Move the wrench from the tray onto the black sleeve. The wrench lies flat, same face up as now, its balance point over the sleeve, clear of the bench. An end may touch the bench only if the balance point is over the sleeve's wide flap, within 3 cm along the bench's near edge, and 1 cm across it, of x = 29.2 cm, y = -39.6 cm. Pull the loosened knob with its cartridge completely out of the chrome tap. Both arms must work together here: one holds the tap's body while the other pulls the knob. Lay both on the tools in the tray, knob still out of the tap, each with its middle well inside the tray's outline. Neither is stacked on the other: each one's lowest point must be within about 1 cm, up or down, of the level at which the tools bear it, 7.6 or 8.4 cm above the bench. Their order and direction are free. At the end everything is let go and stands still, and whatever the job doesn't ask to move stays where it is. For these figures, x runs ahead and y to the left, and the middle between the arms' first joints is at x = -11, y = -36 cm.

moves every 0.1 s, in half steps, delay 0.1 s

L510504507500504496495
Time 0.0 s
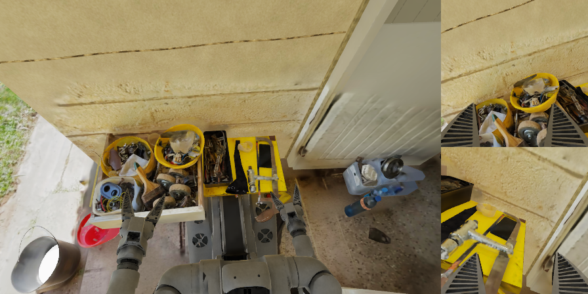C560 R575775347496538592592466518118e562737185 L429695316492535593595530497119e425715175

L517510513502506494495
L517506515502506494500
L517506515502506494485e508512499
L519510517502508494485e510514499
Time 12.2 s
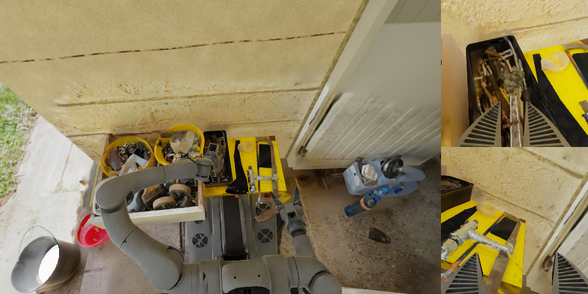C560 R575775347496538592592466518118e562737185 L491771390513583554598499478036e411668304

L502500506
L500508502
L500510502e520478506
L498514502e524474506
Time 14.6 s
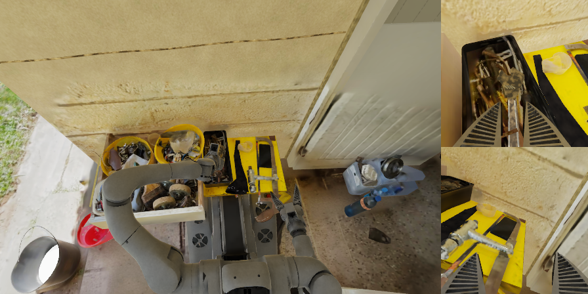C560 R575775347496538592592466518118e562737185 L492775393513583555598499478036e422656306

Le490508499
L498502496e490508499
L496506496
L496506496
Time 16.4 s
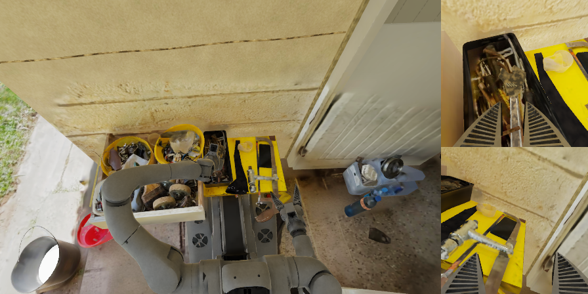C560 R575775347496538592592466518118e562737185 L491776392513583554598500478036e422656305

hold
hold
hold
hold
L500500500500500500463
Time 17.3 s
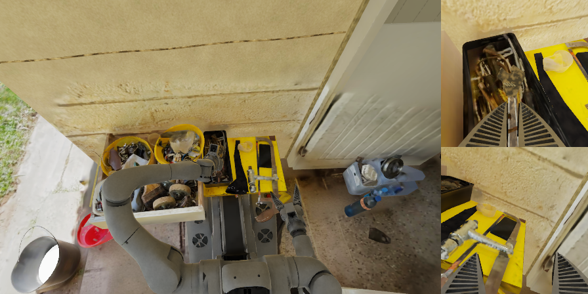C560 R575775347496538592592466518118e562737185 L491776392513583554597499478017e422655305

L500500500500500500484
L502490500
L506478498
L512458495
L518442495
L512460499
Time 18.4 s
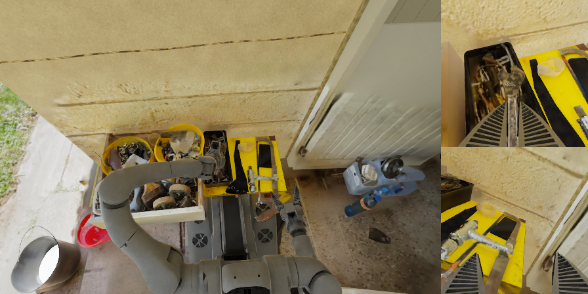C560 R575775347496538592592466518118e562737185 L494767391513583555598499478017e423651303

L529500494500494500490
L527502492498494500490
L529502490498492498490e539484509
L531502490500492498490e543480509
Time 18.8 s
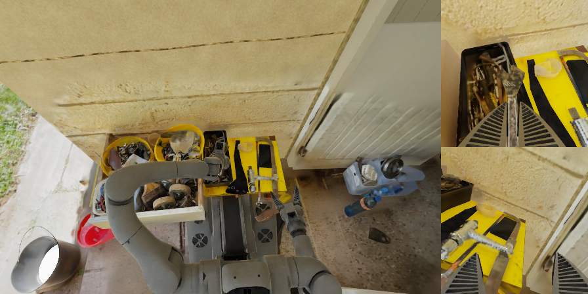C560 R575775347496538592592466518118e562737185 L498767390510583554599499483017e428650305

L533496494502492498490
L533496492500492500490
L533498492500492500490
L525502494500494498490
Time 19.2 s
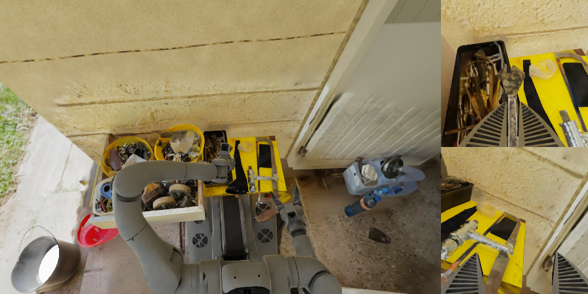C560 R575775347496538592592466518118e562737185 L504767388508583555599498489017e435648307

L525502494500494498490e534492505
L527504490500492498490e542490505
L531498494500492500490
L531498492500492500490
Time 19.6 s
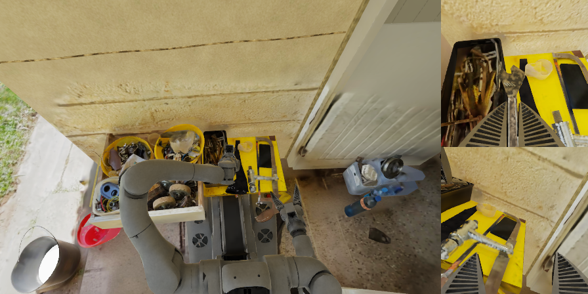C560 R575775347496538592592466518118e562737185 L509768386506583555600497494017e441647308

L533500494500492498490
L531504492500490498490
L531502492500490498490
L529510490500492500490
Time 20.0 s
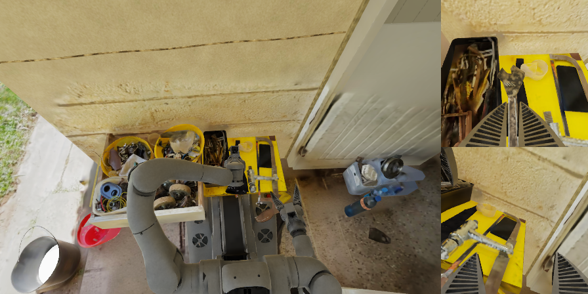C560 R575775347496538592592466518118e562737185 L514767385503583556600496500017e447647310

L527516492498492500490
L527520490498492500490
L527518492500492500490
L521516492500494500490
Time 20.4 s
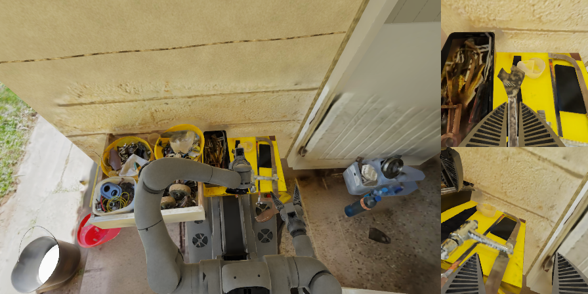C560 R575775347496538592592466518118e562737185 L519770384500583556600497505017e454649313

L512520495
L506526496498496500490
L504532498
L502534498498496502490
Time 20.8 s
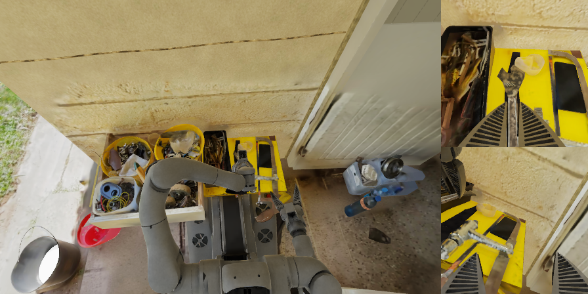C560 R575775347496538592592466518118e562737185 L521774383499583556600497508017e458652315

L500532498
L500530498
L500530498500498502490
L504532498498496502490
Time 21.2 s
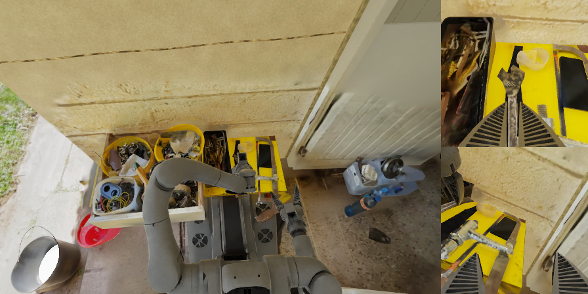C560 R575775347496538592592466518118e562737185 L521780382496584555600498509017e461656317

L502532498
L498532498
L500532498
L502530500500498500490
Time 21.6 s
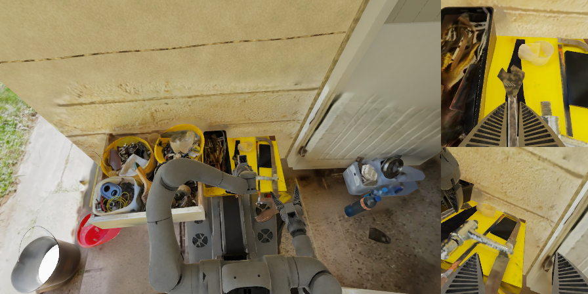C560 R575775347496538592592466518118e562737185 L521786382495584554599499511017e464659318

L502532498500496502490
L502522500
L500520500
L500520502
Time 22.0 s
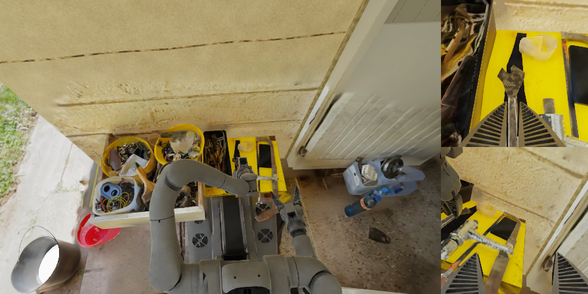C560 R575775347496538592592466518118e562737185 L521791381493584554599500512017e466663320

L500518500
L502514500500498500490
L502508502500498500514
L502504502500500500510
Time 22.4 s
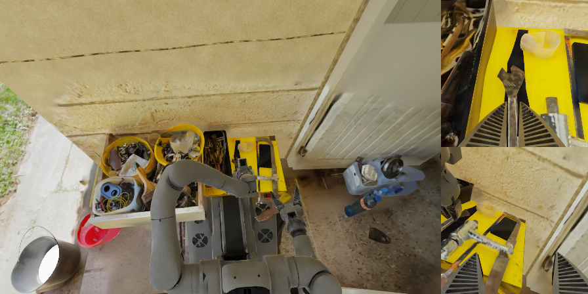C560 R575775347496538592592466518118e562737185 L520793381493584554599500513017e467665320

L500502500500500500509
hold
hold
hold
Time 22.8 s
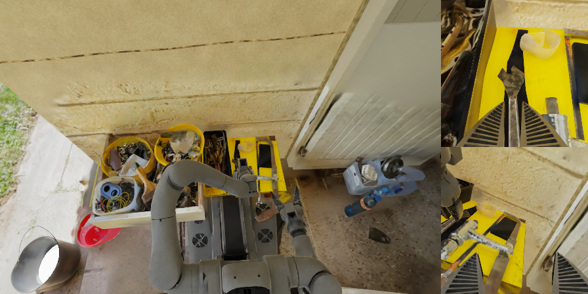C560 R575775347496538592592466518118e562737185 L521793382493584554599500513025e467664320

L502476500500502500500
L504452500500506500500
L506436500500508500500
L502436500500506502500
L500460500
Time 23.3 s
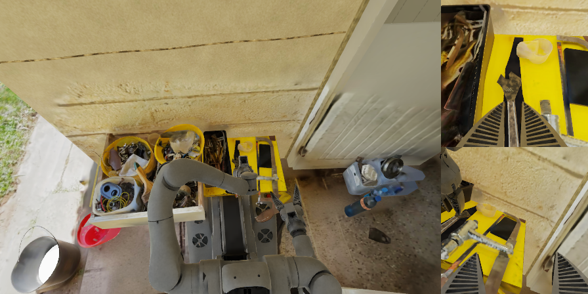C560 R575775347496538592592466518118e562737185 L521785382495584554600500509025e464660319

L500484500e486494497
L498498498e490502501
L502500496
L502502496
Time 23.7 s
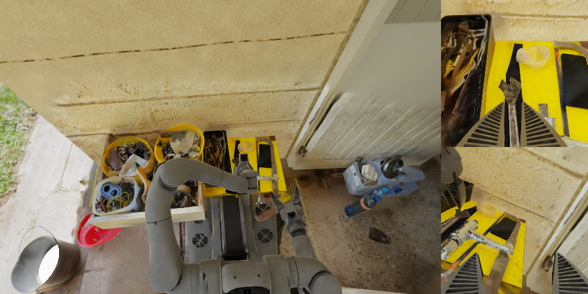C560 R575775347496538592592466518118e562737185 L521781382495584555600501509025e462657317

L502502496
L502500496
L502500496
L502500496
L502500496
L502500496
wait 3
L506500496498510500500
L510500495498518500500
L518496495498528500506
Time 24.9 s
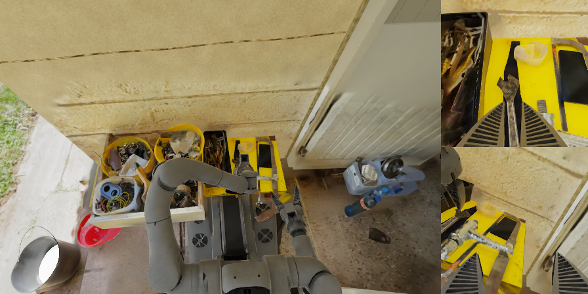C560 R575775347496538592592466518118e562737185 L523782381497584554600501504025e461657317

L523494494498536500506
L525492494500538500507
L523492494500538500505
L523492492498540500506
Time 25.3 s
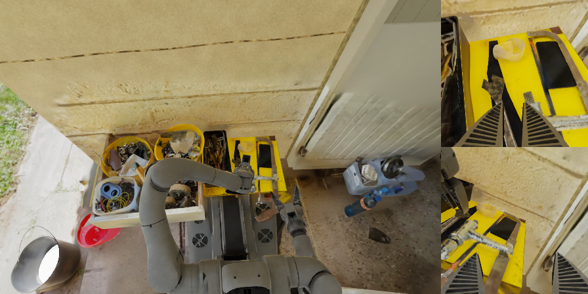C560 R575775347496538592592466518118e562737185 L528781379511585551598500479032e456654316

L521492492498540500505
L520490496500538500506
L520492498500538502500
L516496499500538502500
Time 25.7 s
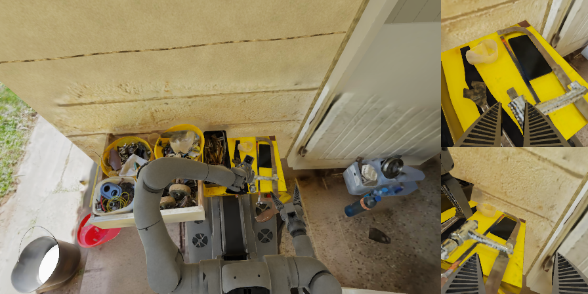C560 R575775347496538592592466518118e562737185 L535781375527586544586499449038e451652314

L512500501500538502500e478506502
L512502501500538502500e478512504
L514506497498538502500
L514506497498538502506
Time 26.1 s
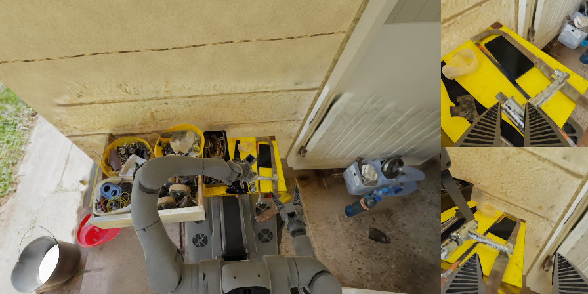C560 R575775347496538592592466518118e562737185 L539781374536586536571500429039e449652314

L512506499500538502506
L504508500500522502500e493512508
L504508498500520500500e493514508
L510506495498526500500
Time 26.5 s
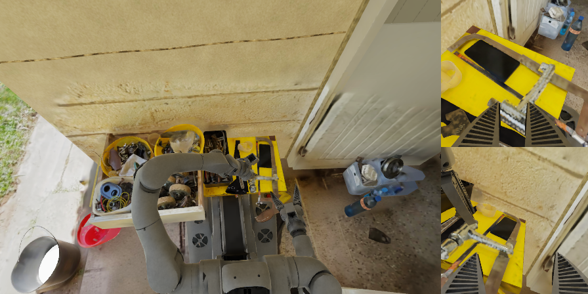C560 R575775347496538592592466518118e562737185 L542781373542587527553501415043e449653315

L506504498498522502500
L506506500500520502505
L506508498500524502500e501516510
L506508498500524502500e501518510
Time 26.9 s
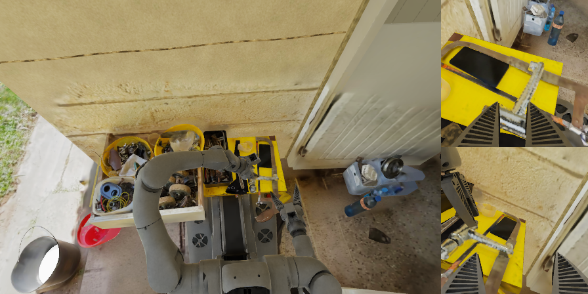C560 R575775347496538592592466518118e562737185 L544782372546587518536501407047e450655316

L506504500498514500500
L506504500500512500500
L508504499500518500500
L510504499500522500500
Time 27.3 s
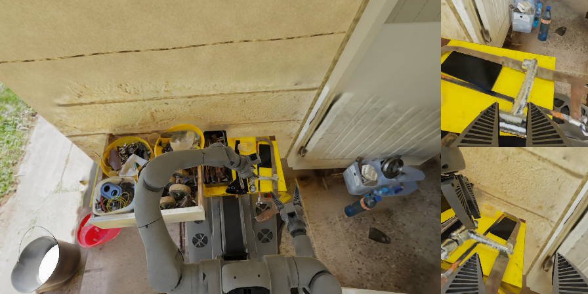C560 R575775347496538592592466518118e562737185 L545783371547587512524500403047e451657317

L508504501500520500500
L510504499500518500500
L510504499500520500500
L510504499500520500500
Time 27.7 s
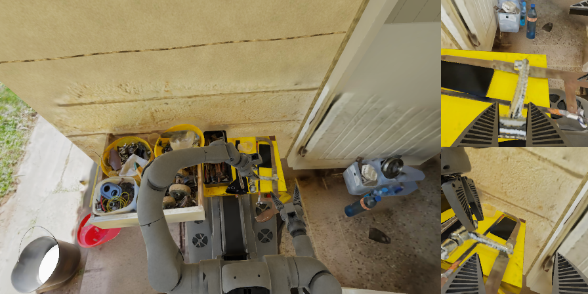C560 R575775347496538592592466518118e562737185 L547783370548587506512500401047e453659318

L508504499500520500500
L508504499500520500505
L508506499500520500505
L506504500500512500500
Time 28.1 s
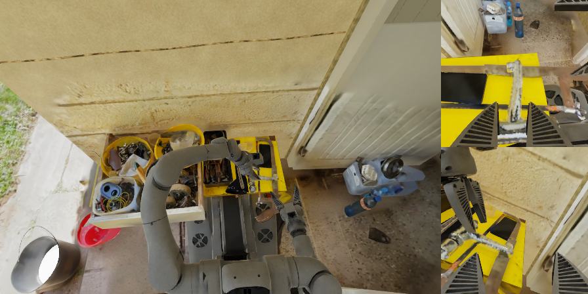C560 R575775347496538592592466518118e562737185 L548783369549587499498500400049e456661319

L502504502
Le494508504
hold
hold
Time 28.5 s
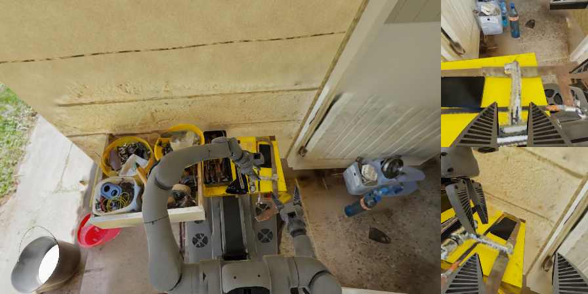C560 R575775347496538592592466518118e562737185 L549784369549587497494500400050e457662320

hold
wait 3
L504508500
L508518499
L512526497
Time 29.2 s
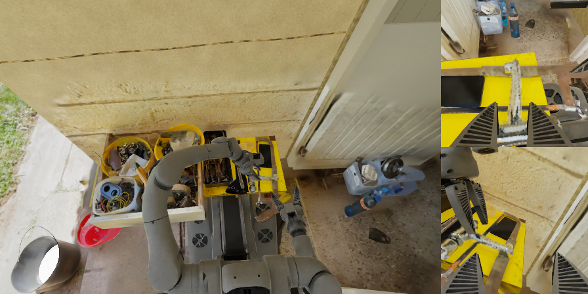C560 R575775347496538592592466518118e562737185 L549785369548587497495499400051e457663320

L514528497
L514528497
L512520497
L510520499
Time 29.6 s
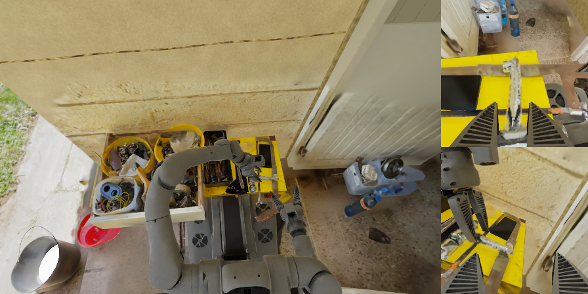C560 R575775347496538592592466518118e562737185 L551790369548588497495499400051e459666322

Re512500497 L508524499
Re514500497 L506524498
L504518500
L502510502500500500460
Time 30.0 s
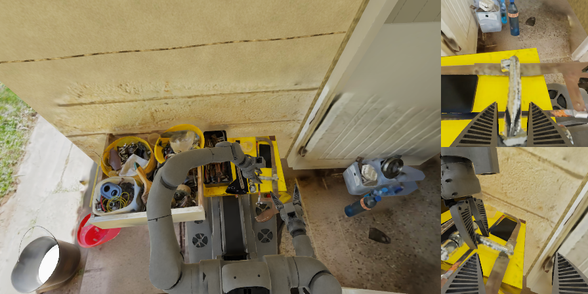C560 R575775348496538592592466518118e564737184 L552794368548587497495499400051e460669323

L502504500500500500460
L502502500502500500467
L500502498502500500478
L500502498500500500478
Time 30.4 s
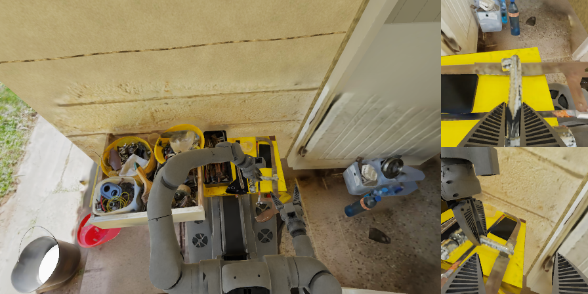C560 R575775347496538592592466518118e564737184 L553794369548587497495500400022e460669323

L500502498500500500478
L500494500
L500484500
L500474502e488492497
L502466502e486488497
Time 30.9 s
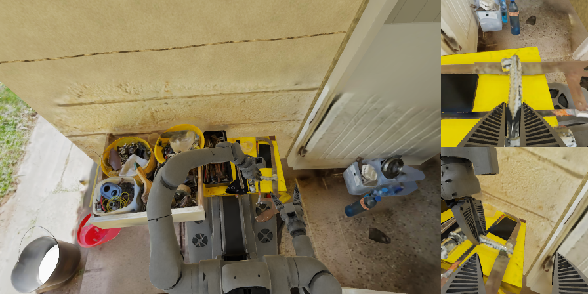C560 R575775347496538592592466518118e564737184 L552792369548588497495500400022e460668322

L502464504
L500472500
R492498503500498502500 L501468508500498498490
R483496509 L495468510500496498490
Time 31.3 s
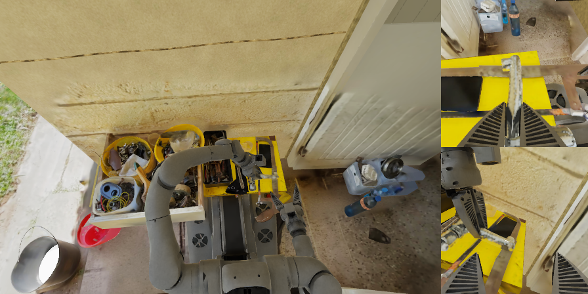C560 R575775347496538592592466518118e564737184 L551789369548588497495500400022e458666322

R477494512500496504500 L493466515500494498490
R479494512502494504500 L495466514500494498490
R475492512502494504488 L493472514500492500490
R471492514500494504488 L491478517502492500490
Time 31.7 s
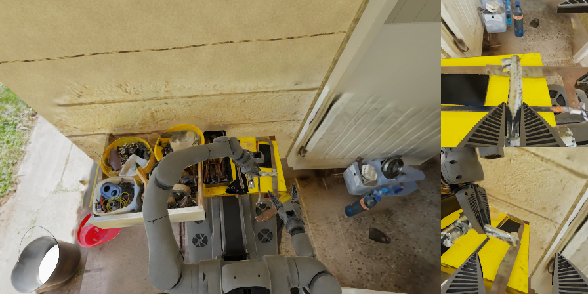C560 R571775349493538592593468520115e565740186 L549784372548588499499499400022e456664321

R469492516500494506494 L491482517502492498490e480498498
R471490516502494506500 L491482517500492498490e480500498
R469492516502494506500 L489486517500492498490
R467492516502494506500 L489488517500492498490
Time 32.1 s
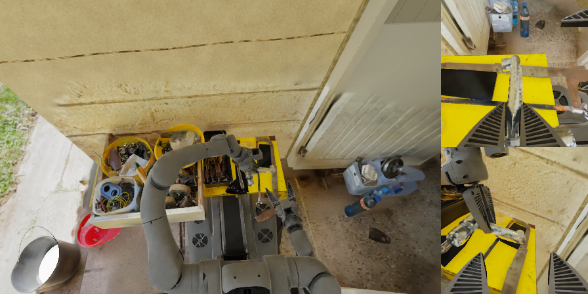C560 R566774352488538592593472524105e566745189 L546781375547588502505499400022e453663320

R473494514500494504500 L495486516500492498490
R473494512500494504491 L495484514500492498490
R471490514502494506491e488522521 L493482517502492498490
R471490516502494506495e486524523 L491482519502492498490
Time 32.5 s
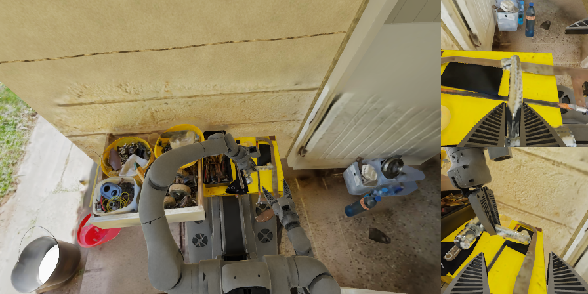C560 R561773354484538591593475527099e566749192 L543781378547588504510499401022e452663320

R473492516500496506500 L491482515500492498490
R473494516500496504500 L491482517500492498490
R471492516502494504500 L491482519502492500490
R471490516502494504500 L490482521502492498490
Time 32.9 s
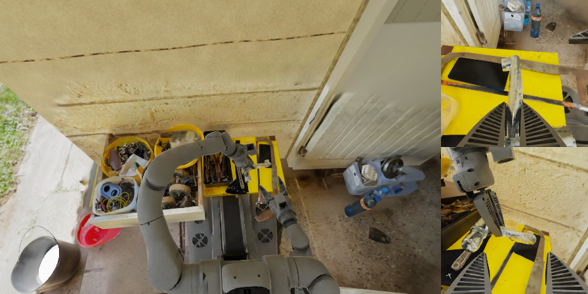C560 R556772356480537591593478530096e565753196 L540779381547588506515499401022e450662319

R479496510 L497484516502494498490
R479496510500496504490 L497484516500494498490
R475496512500494504490 L495482516500492498490
R469494514500494506494e486522527 L491480519502492498490
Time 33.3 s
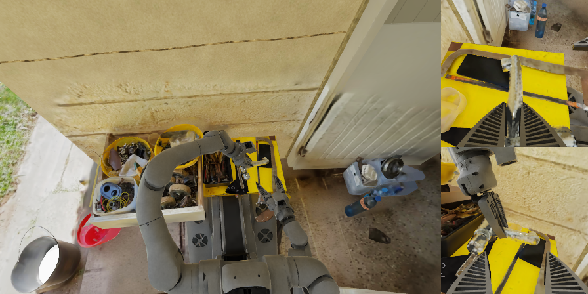C560 R552771358476537590593481532089e565757200 L538778383547588508520499402022e449661319

R467492516502494506500e484520527 L491480519502492498490
R473492516502494506500 L491482517500492498490
R473494516500494506500 L491482519500492498490e486502499
R471494516500494506500 L490480523502490498490e484502499
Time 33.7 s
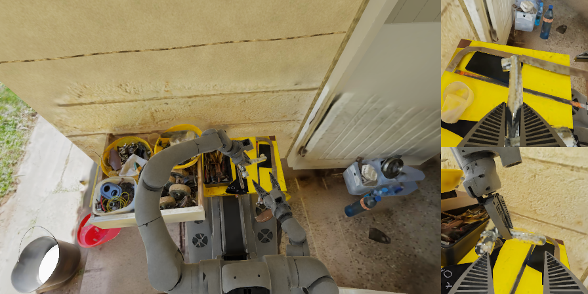C560 R546769361471536589592485536085e564761205 L535775387546588511526499403022e447661318

R479494510 L493490515502494500490
R477494508502496504491 L493494510500494500490
R469496510500494504491 L495488512500494498490
R467494514500494506495 L491484517500492498490
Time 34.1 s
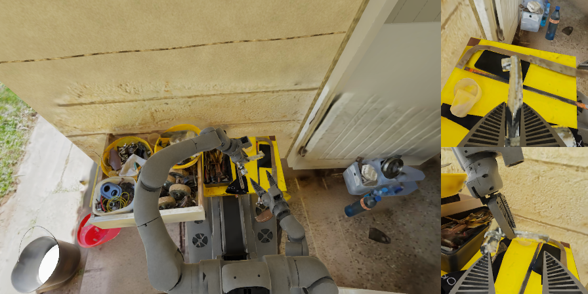C560 R542769363468535588591487539076e563763209 L533775389545588514530499405022e446661318

R469492516500494506500e482516531 L490482521502492498490
R469492516502494506500e480514529 L490482523502492498490
R471492518502494506500 L490480521502492498490
R469492516502494506500 L490480521502492498490
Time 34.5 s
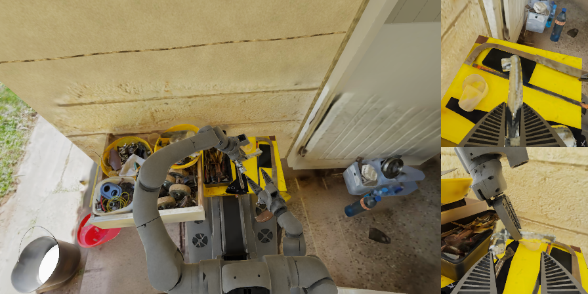C560 R537768365464534587590490542076e562766214 L530773392545588516535499406022e445661318

R477492510 L497484516
R479494508500496504491 L497484516
R475496508500494504491 L495484516500496498490
R473494510500494504495 L493484517
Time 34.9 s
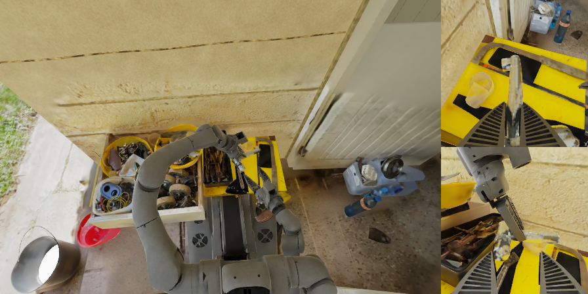C560 R533767368460533586589493544067e561768218 L528772395544588517538499407022e444660318

R475494510500496504500 L493484515
R477494510500496504500e485506519 L493486515
R479496508e485504517 L493488515502498500490e492502499
R483496509500496504500 L495488514e492502499
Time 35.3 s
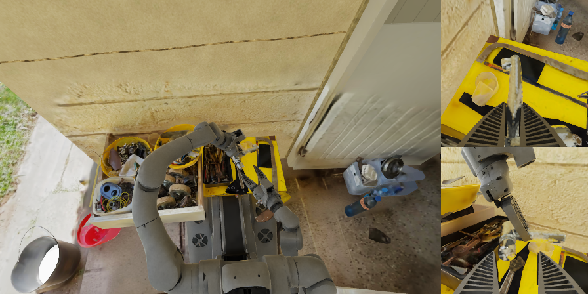C560 R529766369458532585588495546067e560770221 L526770397544588517539499408022e444660318

R485496507 L497492510
R487496507 L493494510502498500490
R485496507502498502500 L495494510
R489498507502498502500 L497494508
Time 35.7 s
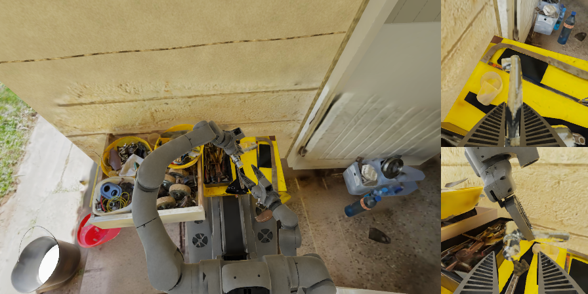C560 R527765370456532584588497548067e559770223 L525770399544588519540500408022e444661318

R490496505 L499492508
R491494507500498502500 L497492510
R489492507 L497494508
R486494505500496502500 L497494508
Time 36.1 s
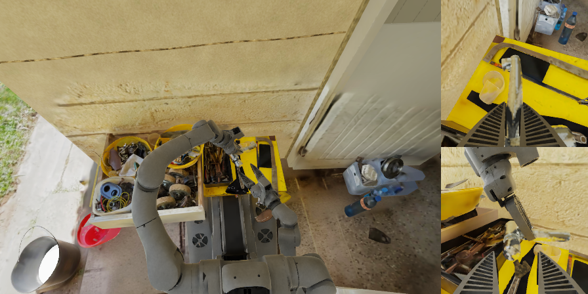C560 R526765371455531584587497548067e558771225 L524769400544588519540499408022e444661318

R486496505 L499492510
R488498505502498502500 L499490512
R488498505502498502500 L499490510
R486496505500496502500 L499492510
